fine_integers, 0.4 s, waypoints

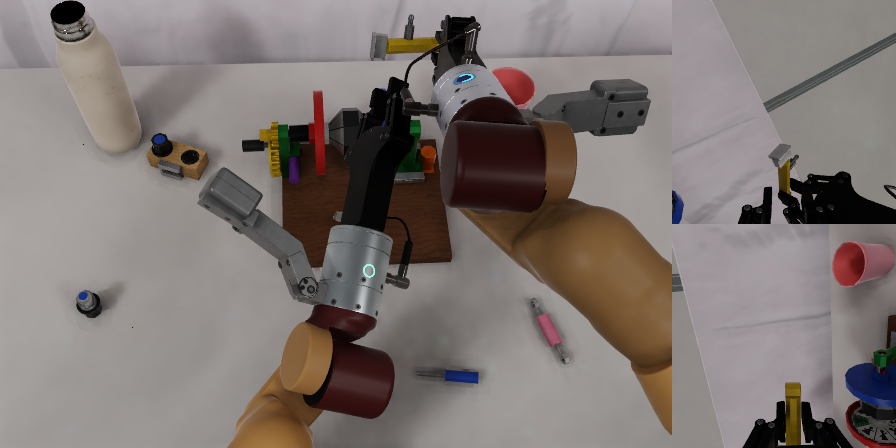R 676 -95 253, 88 -2 -48, -48 12 -87, 13. L 623 -37 248, 93 -26 26, -35 -40 85, 26. Camera 172 42 774, 51 -3 -86, -6 -100 0
67560,-9497,25315,-14527,16549,-8753,1319,62300,-3655,24826,13629,5733,15039,2612

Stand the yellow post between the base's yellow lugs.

66551,-9190,24690,-13241,16674,-8416,0,62319,-3662,25011,13638,5653,15115,2724
